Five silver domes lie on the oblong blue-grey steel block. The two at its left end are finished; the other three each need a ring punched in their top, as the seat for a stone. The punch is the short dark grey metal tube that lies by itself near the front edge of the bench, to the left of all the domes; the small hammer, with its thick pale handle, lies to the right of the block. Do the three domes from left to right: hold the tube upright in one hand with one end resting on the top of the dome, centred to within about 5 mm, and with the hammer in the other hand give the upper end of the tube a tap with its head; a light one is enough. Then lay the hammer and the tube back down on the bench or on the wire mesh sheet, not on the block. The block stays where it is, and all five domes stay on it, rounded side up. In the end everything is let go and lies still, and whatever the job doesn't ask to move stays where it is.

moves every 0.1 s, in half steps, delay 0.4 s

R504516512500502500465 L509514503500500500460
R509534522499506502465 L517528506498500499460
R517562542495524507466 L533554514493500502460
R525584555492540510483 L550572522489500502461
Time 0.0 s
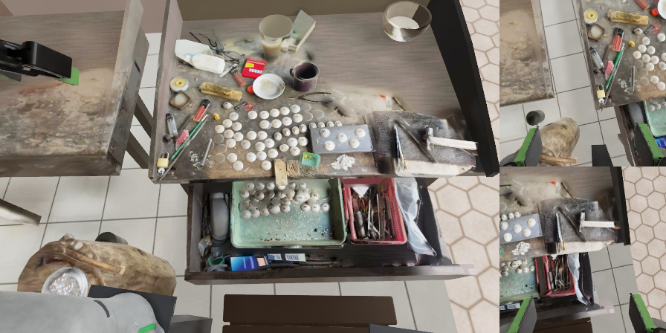C563 R597586307506589545599501485087e560538163 L418585333506589546599502484087e413538184

R532600566488560515500 L570598531478502503477
R536606572483572517500 L582616537467502503485
R537608577482580521500 L589630542458502506500
R535606580481582523500 L593638548453502507500
R536602585483584524500 L596638553451502506500
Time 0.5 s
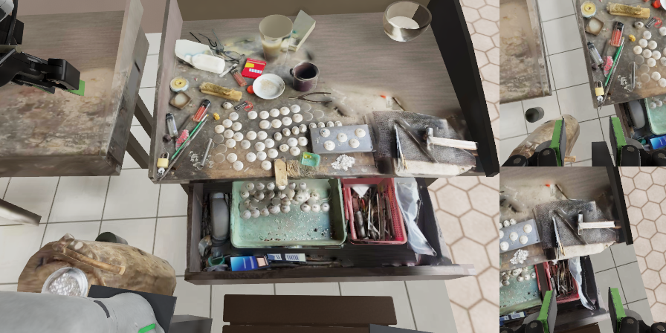C563 R599595313509590543595505470052e559531172 L422594334504591542599503484030e414534189

R535600588484584526500 L599638556449502505500
R535600588484584526500 L599638556449502505500
R532600590484584526500 L601638557449502505500
R531602587487584525500 L597642555449502505500
R530604585487584525500 L595644550447502507500
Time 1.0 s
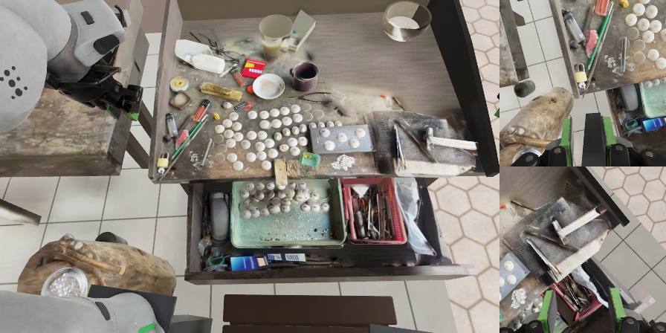C563 R605616324515595526567509426052e559517200 L436619337500599516598503481029e416519216

R528610578486582523500 L583646542449502507500
R527612569486582523500 L571646538451500508500
R523614555485574518500 L551634531459500507500
R519614543486564516500 L532620524470500506500
R513598530490544509500 L517592519481500506500
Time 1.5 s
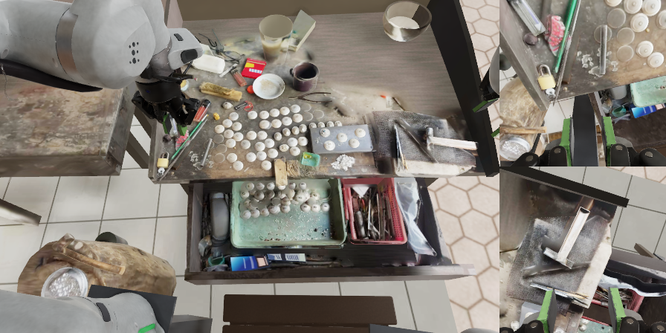C563 R609634335510599511523509403052e569513229 L450643343496599489597502477029e423513254

R512580521496528505500 L506566513489500507500
R512546515499516502500 L502532513496500505500
R510518508501508498500 L500508513
R510498508 L498496512
R508488507 L499494510
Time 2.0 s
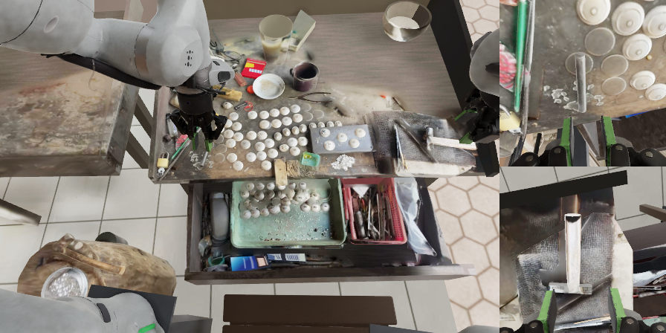C563 R611655342500600500482500402052e582518251 L458667346494594467597498477029e429524285

R507488505 L497494509
R507490505 L497496508
R506492502 L498496506
R503494499 L499496504
R501494498
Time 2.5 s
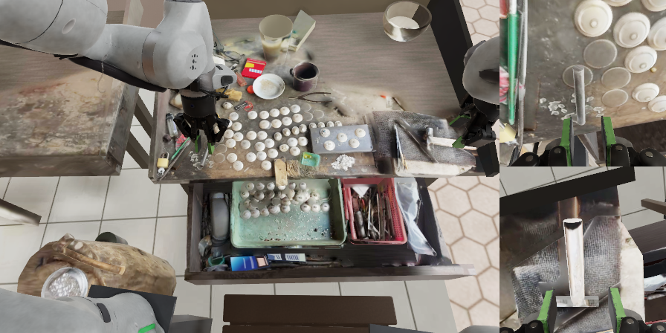C563 R612660343498600500478500403052e585521255 L459670347494594466597498477029e430526289

R501496498
R501496498
R501496498 L497500497
R499496497 L497500497
R499496497
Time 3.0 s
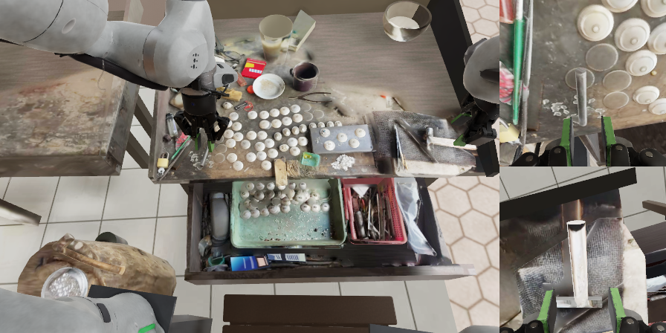C563 R613660343500600500477500403052e585521255 L459670348492594467597500477029e430526289

R499498496
R499500496
R498500495
R498502495
R498502495
R498502495
R498500495
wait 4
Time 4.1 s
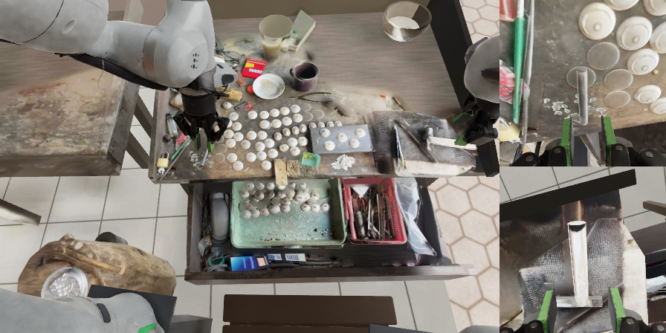C563 R613659343500600500477500403052e585521255 L458670348492594467597500477029e430526289

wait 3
R503508503 L498504499
R509516505 L494508498
R513532507499498502500 L492520497500502500500
R514546509 L491530497
R511548512 L493532495
R509554516 L498534499
R507554517 L501534503
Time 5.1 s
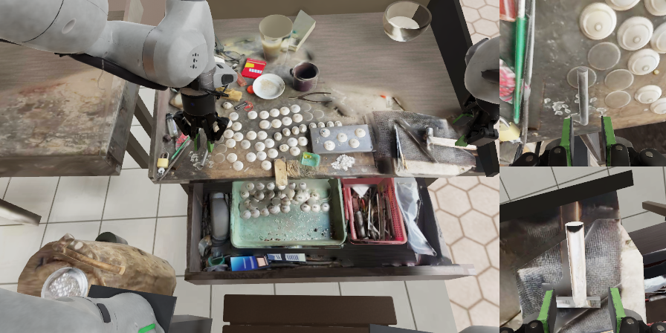C563 R613659343500600500476500403052e585521255 L458670348492594466597500477029e430527289

R504548518 L502530505
R504544518 L502526505
R503542520 L502524505
R505538521 L502524507
R506536519 L502524507
